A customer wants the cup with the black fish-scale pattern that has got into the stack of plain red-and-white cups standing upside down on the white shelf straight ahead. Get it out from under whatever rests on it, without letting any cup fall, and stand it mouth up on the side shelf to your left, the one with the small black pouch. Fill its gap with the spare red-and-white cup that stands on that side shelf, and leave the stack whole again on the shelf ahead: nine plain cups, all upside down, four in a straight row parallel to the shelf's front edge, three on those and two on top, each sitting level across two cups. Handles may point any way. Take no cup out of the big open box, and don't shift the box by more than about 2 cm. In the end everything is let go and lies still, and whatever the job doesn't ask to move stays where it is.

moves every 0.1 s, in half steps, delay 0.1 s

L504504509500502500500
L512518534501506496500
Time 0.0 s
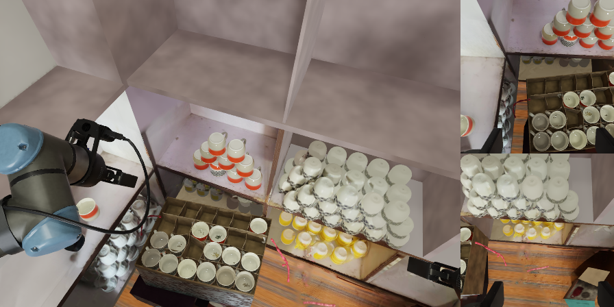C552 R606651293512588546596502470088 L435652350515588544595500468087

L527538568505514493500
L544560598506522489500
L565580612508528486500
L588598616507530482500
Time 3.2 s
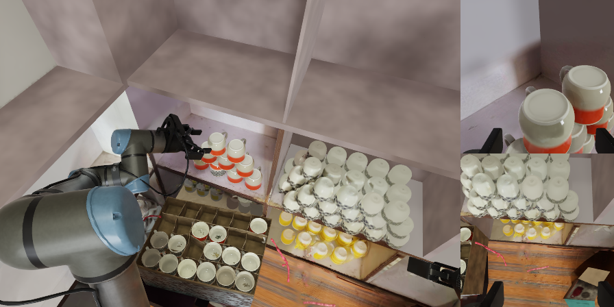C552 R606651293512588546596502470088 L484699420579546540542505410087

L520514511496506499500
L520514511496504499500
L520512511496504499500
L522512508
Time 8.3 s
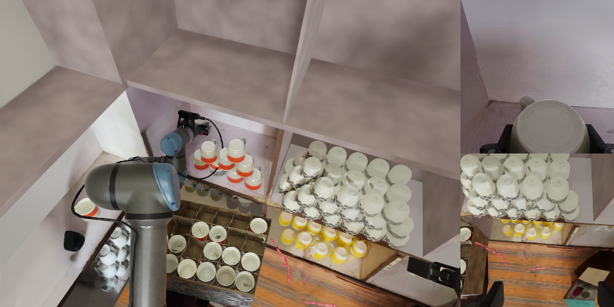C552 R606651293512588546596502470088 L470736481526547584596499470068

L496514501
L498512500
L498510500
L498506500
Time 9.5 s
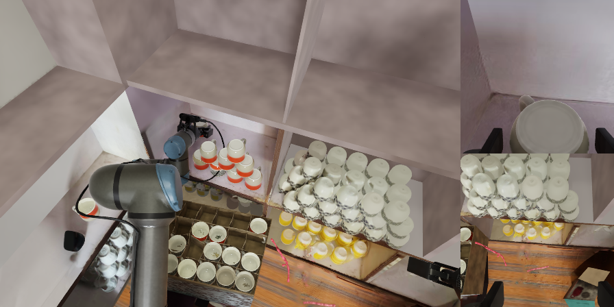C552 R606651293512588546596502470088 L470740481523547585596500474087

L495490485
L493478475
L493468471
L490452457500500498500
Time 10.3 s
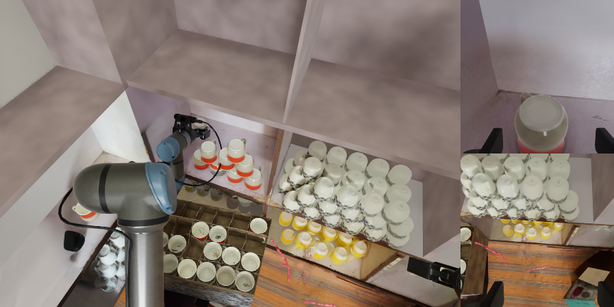C552 R606651293512588546596502470088 L468728468525548584596498473087

L492396424497500496500
L493398426
L493396428497502496500
L495414440
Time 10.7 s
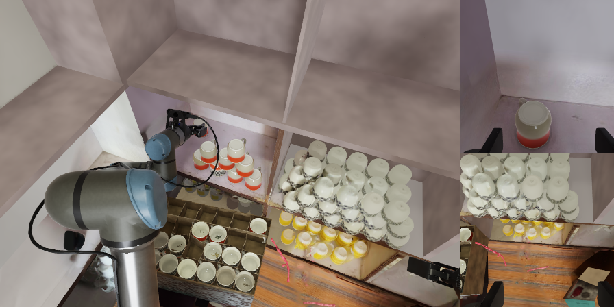C552 R606651293512588546596502470088 L467709454526549583596496472087

L498430454497502496500
L500466476
L498484490
hold
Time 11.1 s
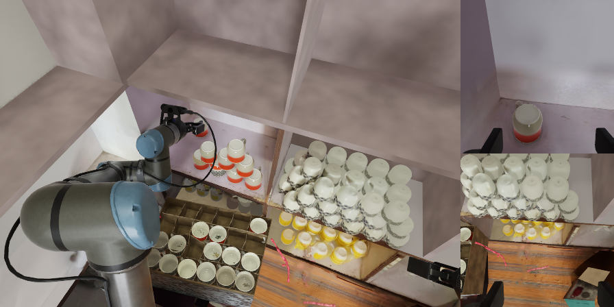C552 R606651293512588546596502470088 L466699447528549582596494471087

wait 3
L549484455498500498500
L647458345493500495500
L636462355495502495500
L651460300493502493500
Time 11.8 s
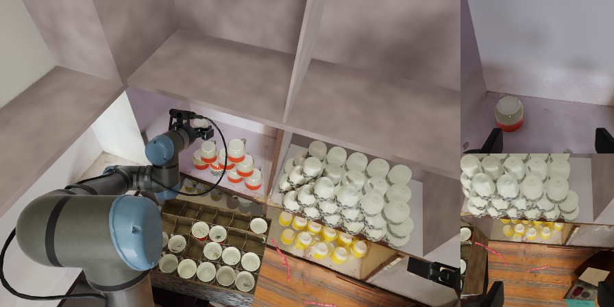C552 R606651293512588546596502470088 L480695432529551581595492471087

L607474328495502495500
L590476356495502495500
L519494462
hold
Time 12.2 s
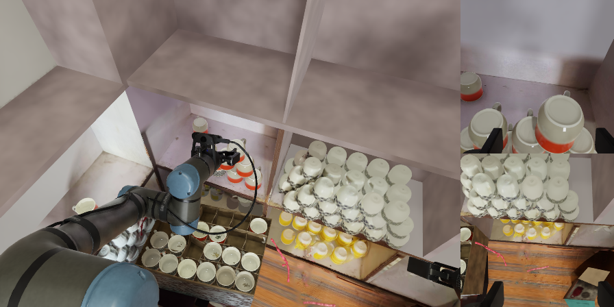C552 R606651293512588546596502470088 L498690406531552579595488471087

hold
hold
L509508503499500504500
L515514503499498506500
L523520504498498511500
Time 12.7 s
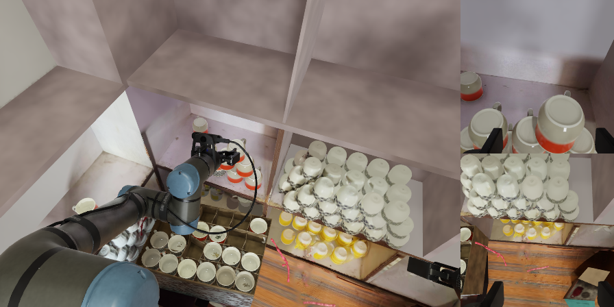C552 R606651293512588546596502470088 L498691406531553579595489471087

L523520504498496511500
L525520506498498511500
L519514505499498506500
L518516507499498506500
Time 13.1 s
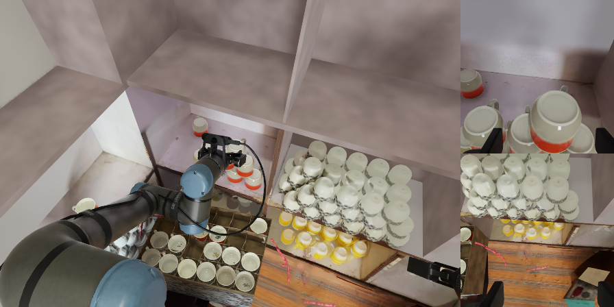C552 R606651293512588546596502470088 L502694407526555579596494473087

L518518509499498506500
L521524513499498508500
L514516510
L512514512
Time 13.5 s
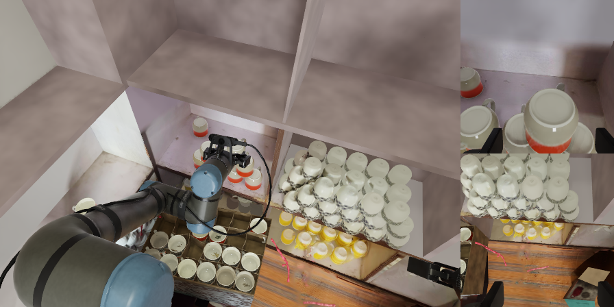C552 R606651293512588546596502470088 L505698408522557579597498474087

L511514516498500502500
L514520522
L509514515
L507514517
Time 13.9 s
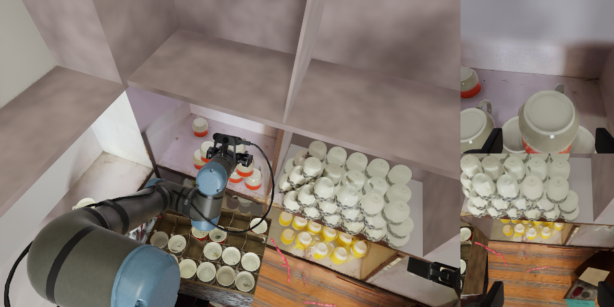C552 R606651293512588546596502470088 L507701411521557579597499474087

L508514519
L509520527
L505512517
L505510515
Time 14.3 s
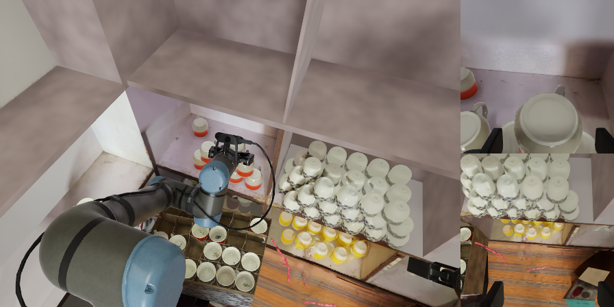C552 R606651293512588546596502470088 L508703415521558579597499474087

L505510515
L506512519
L505510515
L502506510
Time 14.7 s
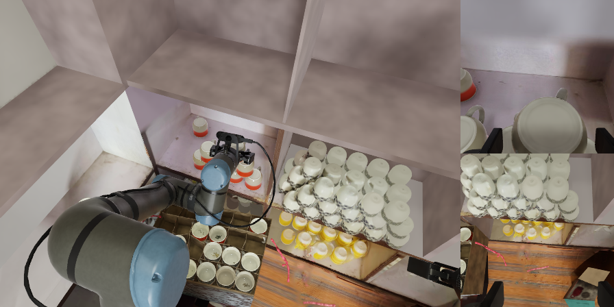C552 R606651293512588546596502470088 L509705417521558579597499474087

L501506508
L501502506500500502460
L503502504500500502460
L502500502500500502460
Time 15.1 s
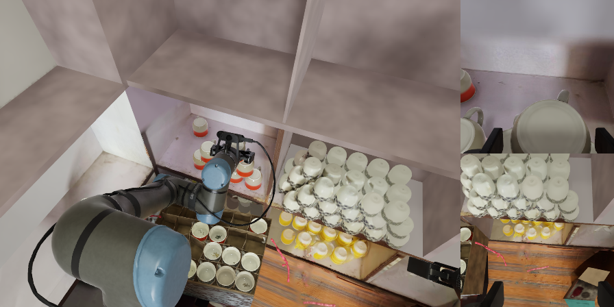C552 R606651293512588546596502470088 L509706419521558579597500474078

L502502500500500500474
L502502500500500500475
L502502500500500500475
L498496498500500500475
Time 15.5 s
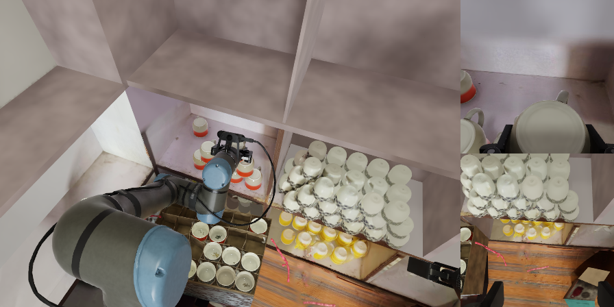C552 R606651293512588546596502470088 L509706419521557579597500474068

L495490497
L487480494
L480472493502500498490
L467464486503498495490
L458458481503498493490
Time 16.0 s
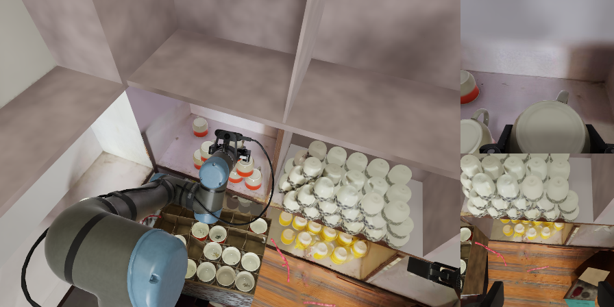C552 R606651293512588546596502470088 L507703418521557579597499474068

L440448474505498493490
L431444470505498493490
L438452473505498493490
L451460478503498493490
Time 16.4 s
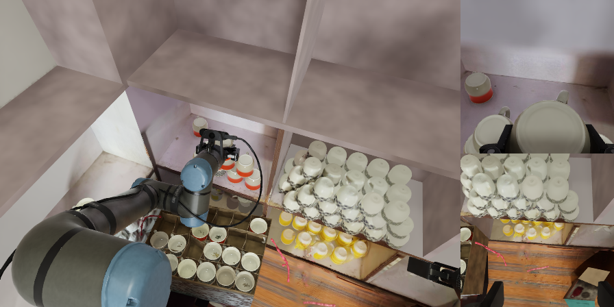C552 R606651293512588546596502470088 L497695413523555581597496476068

L476480490
L489488494
hold
hold
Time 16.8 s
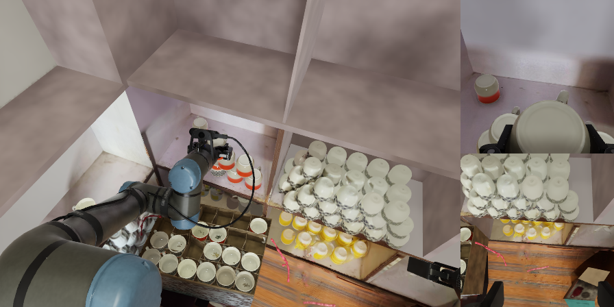C552 R606651293512588546596502470088 L492691411523554581597494476068

L463518509500492502490
L367570528497472505490
L244636534493446505490
L297608523494456503490
L263620494494448503490
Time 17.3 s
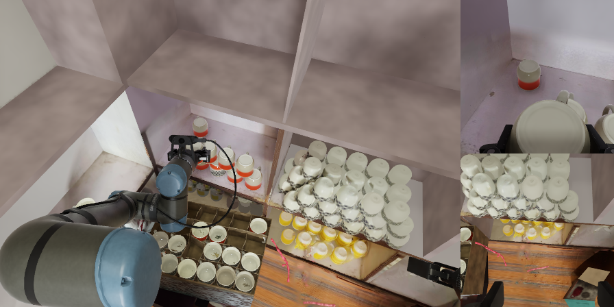C552 R606651293512588546596502470088 L465706415506556583600496496068

L239624462493442505490
L269610461492450503490
L326578446494460503490
L384550456496472503490
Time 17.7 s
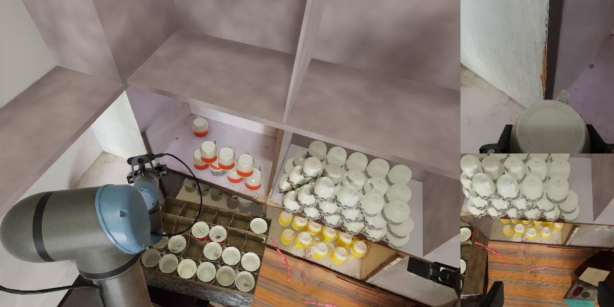C552 R606651293512588546596502470088 L425725410479559578596499527068

L402544463496476503490
L478508492
hold
hold
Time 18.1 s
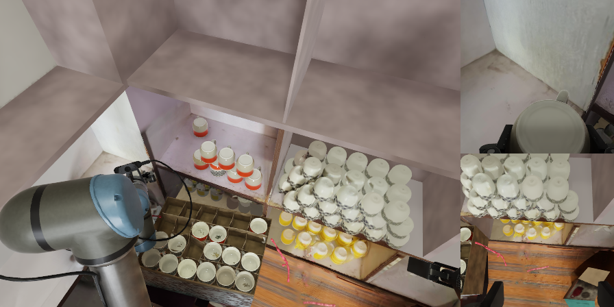C552 R606651293512588546596502470088 L412731405470560574593500537068

hold
L493502505
L484504511
L477506516
L477506516502498502490
L479506516
L477506516
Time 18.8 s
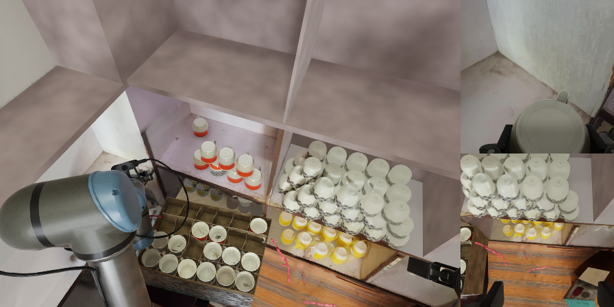C552 R606651293512588546596502470088 L408732407469559574593500538068

L477506516
L477508518502500500490
L479510518
L479510518
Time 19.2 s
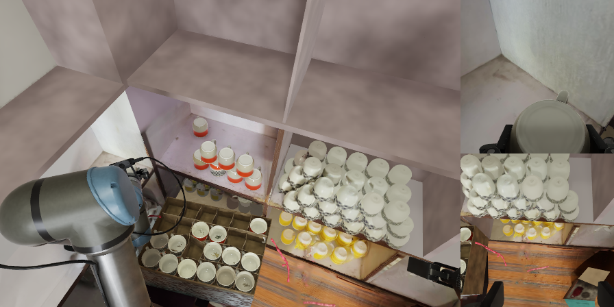C552 R606651293512588546596502470088 L404733410469559575592500538068

L481512518
L481512520502498502490
L487516521
L491518520
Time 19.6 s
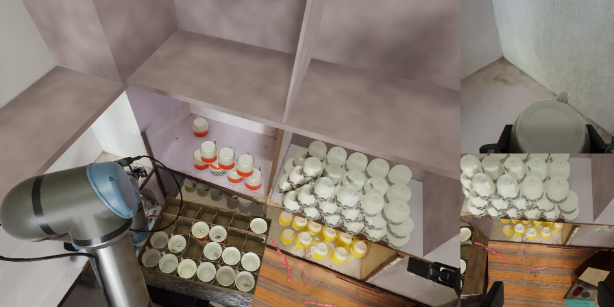C552 R606651293512588546596502470088 L401736414468558575592500539068

L499518514
L500516510
L501514506
L501512504
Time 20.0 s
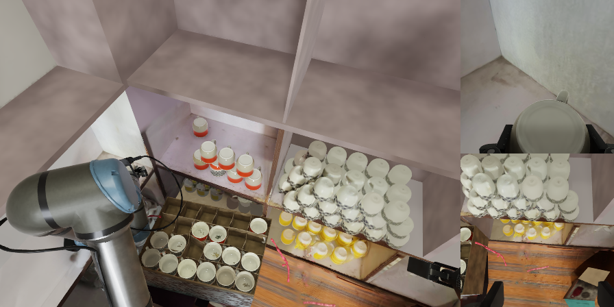C552 R606651293512588546596502470088 L400739416468558575592500539068

L500508502
L500506502
L500504502
L500504502
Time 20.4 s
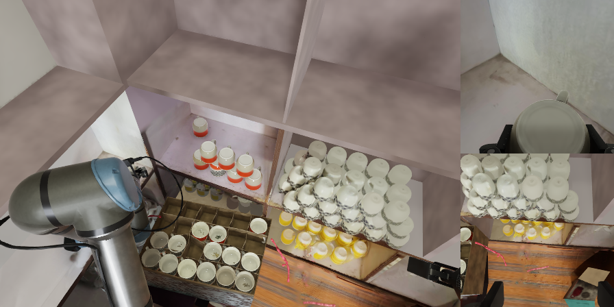C552 R606651293512588546596502470088 L401740416468558575592500539068

L500502500500500500519
L500500500500500500519
L500500500500500500519
L500500500500500500513
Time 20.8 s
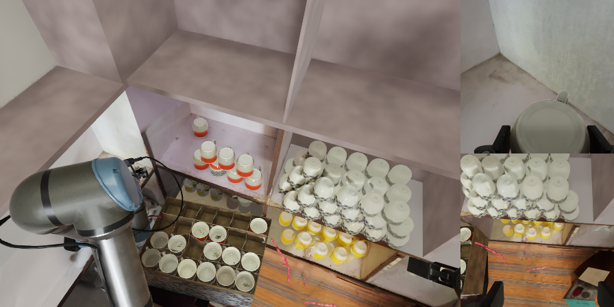C552 R606651293512588546596502470088 L401740416468558575592500539081

L503494493
L506488489
L513478481500504500500
L518472476498508502500
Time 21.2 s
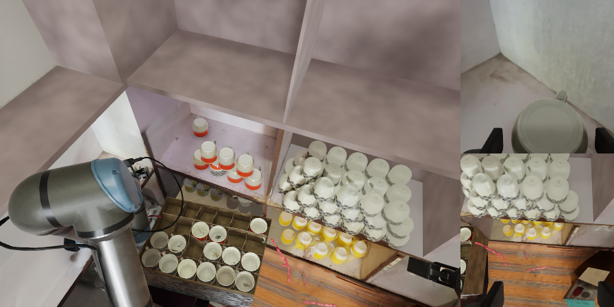C552 R606651293512588546596502470088 L401739415468558575592500539087

L530462472495516505500
L537454469493522507500
L548450473492532510500
L553452478490538512500
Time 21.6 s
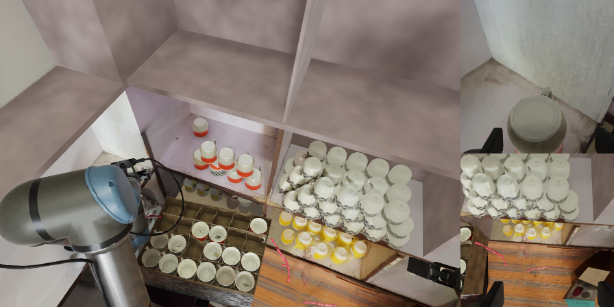C552 R606651293512588546596502470088 L407732410475559577596504528087

L545464488490534512500
L533474492494526509500
L516488497497512505500
L506494497
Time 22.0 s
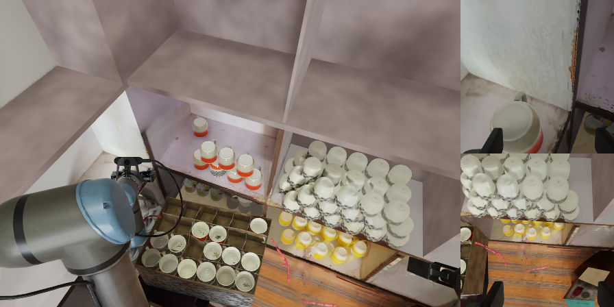C552 R606651293512588546596502470088 L415726408486562577599512509087

hold
hold
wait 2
L509500506498506500500
L536504518496520501500
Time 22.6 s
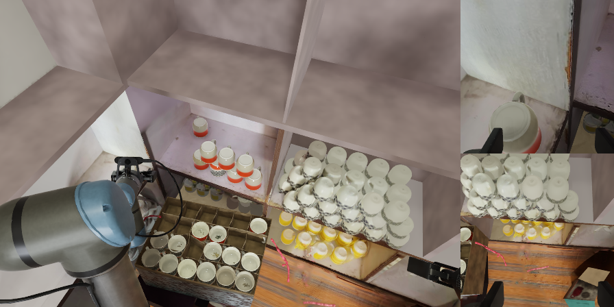C552 R606651293512588546596502470088 L415726408487562577599512508087

L574506535492538501500
L610506547488556500500
L637500550488570500500
L657488545491578497500
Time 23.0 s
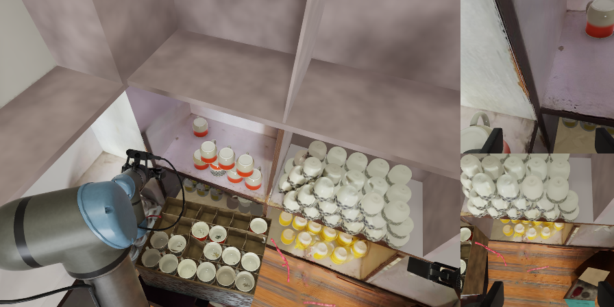C552 R606651293512588546596502470088 L429727414506566574598512481087

L665472535497582496500
L663462523501580492500
L648454512504574491500
L627452503506562489500
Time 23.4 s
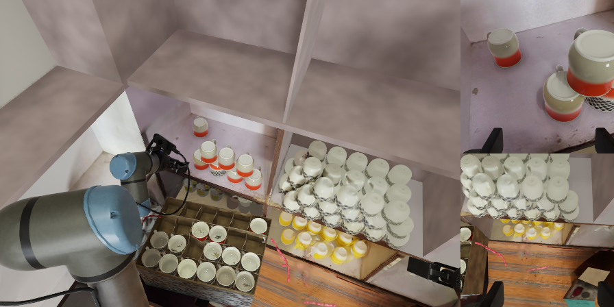C552 R606651293512588546596502470088 L458721420543567561576509436087

L597456499508546490500
L563470499504528491500
L528488499501512496500
L506498501
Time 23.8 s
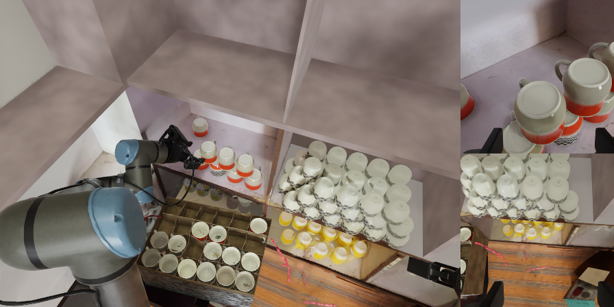C552 R606651293512588546596502470088 L475714420562562549557508418087

hold
hold
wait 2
L500500502500504500500
L501502506498506500500
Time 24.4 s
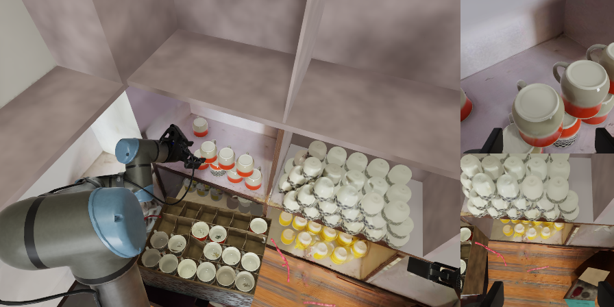C552 R606651293512588546596502470088 L475714420563562548556507418087

L500502510494512501500
L498502513492514503500
L499500514492516503500
L499502514492516501500
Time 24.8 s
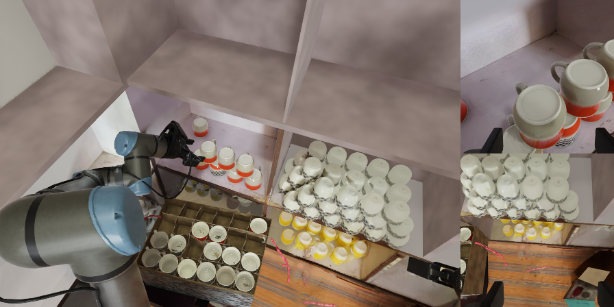C552 R606651293512588546596502470088 L475714422565564541550505413087

L503504516492516501500
L505508517492516501500
L513514516494512501500
L519520515496508501500
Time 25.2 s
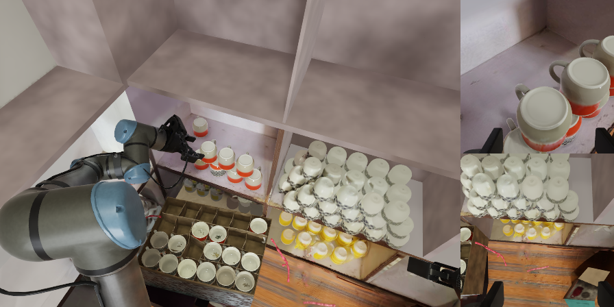C552 R606651293512588546596502470088 L476715425568566532541501409087

L523522512498506500500
L523522512
L522524510
L524524508
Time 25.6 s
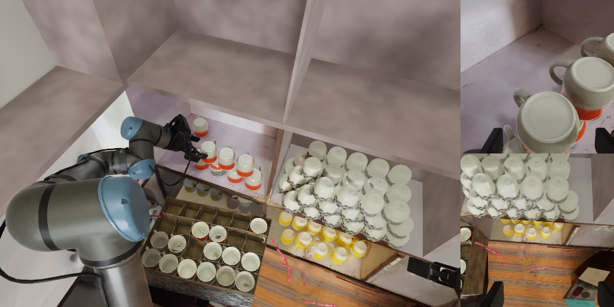C552 R606651293512588546596502470088 L479719427569567528538500407087

L522522508
L520518507
L515514505
L513512504
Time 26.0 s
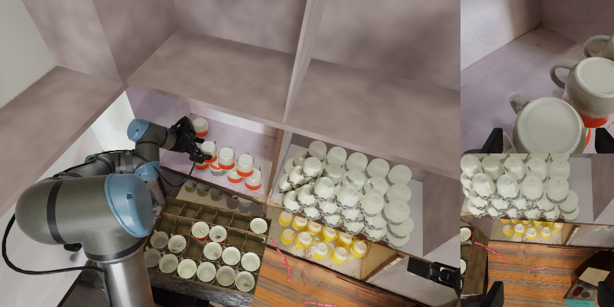C552 R606651293512588546596502470088 L483722428569567528538500407087

L509508504
L507506503
L504504501500500500460
L504504499500500500460
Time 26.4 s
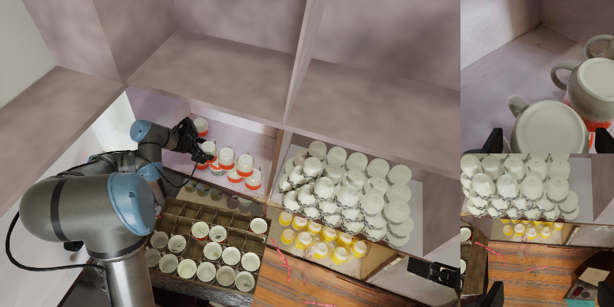C552 R606651293512588546596502470088 L484723429569567528538500407087

L502504500500500500460
L502502500500500500474
L502502500498500500475
L502502500498500500475
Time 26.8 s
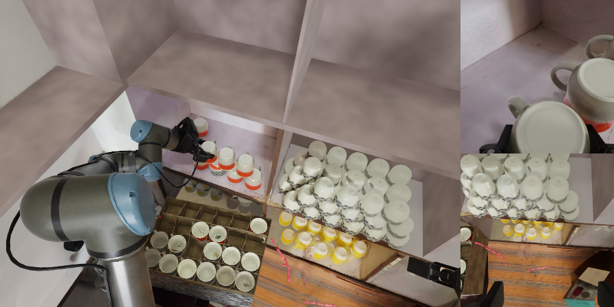C552 R606651293512588546596502470088 L484724429569567528538500407068

L503494504500498500475
L501486506
L505474517502492500490
L507466527504488499490
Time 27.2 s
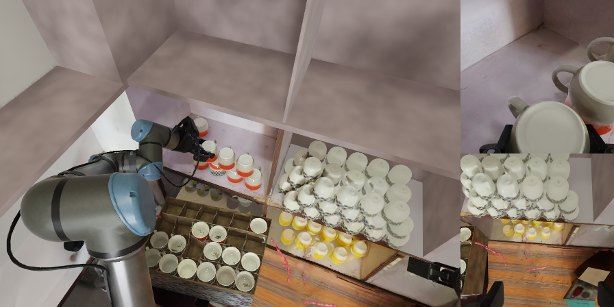C552 R606651293512588546596502470088 L485723430569567529539500408068

L513454547508478501490
L515450558510472500490
L515454560508472499490
L514464552506476499490
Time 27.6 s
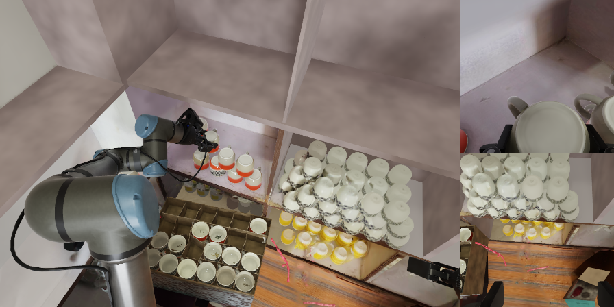C552 R606651293512588546596502470088 L487715438564565541551504414068

L508478531504486499490
L504490513502494500490
hold
hold
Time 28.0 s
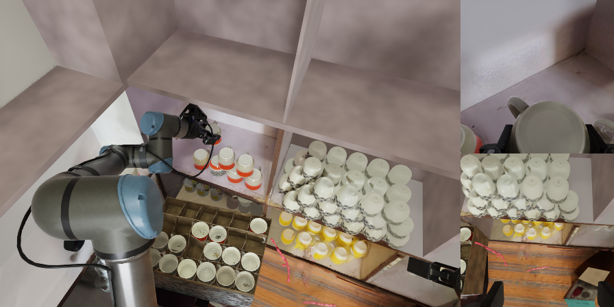C552 R606651293512588546596502470088 L488712443560564548558505419068

hold
hold
L501522530498492502490
L512576589494474503490
L525628636492458503490
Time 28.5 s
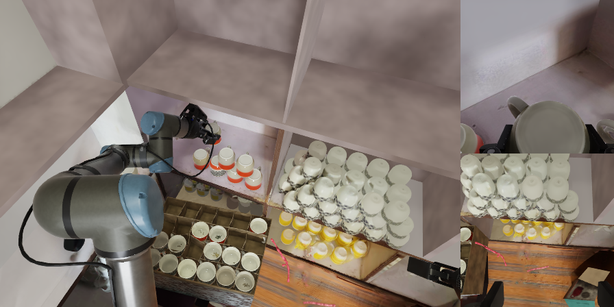C552 R606651293512588546596502470088 L488714447558565549561505421068

L528624619494462501490
L515568558498480500490
L504518513
hold
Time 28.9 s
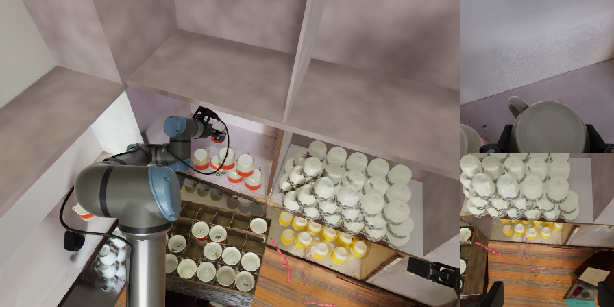C552 R606651293512588546596502470088 L492732464548567557575503434068

hold
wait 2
L502502498500496498490
L501506496497494496490
L501514494497490496490
